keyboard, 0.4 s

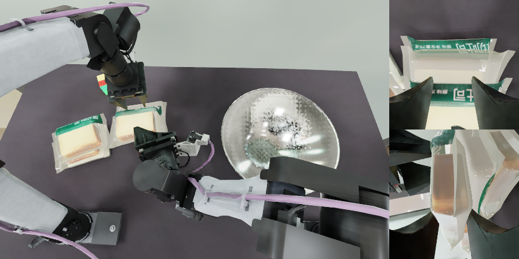R -156 470 189, -35 22 91, 5 98 -22, 33. L -185 466 282, -3 99 17, 99 0 17, 50. Camera 561, -2 92 39, 100 2 0

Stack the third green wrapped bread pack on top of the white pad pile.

R> a1 r24 s5 x4 L> a3 r17 w18 q1
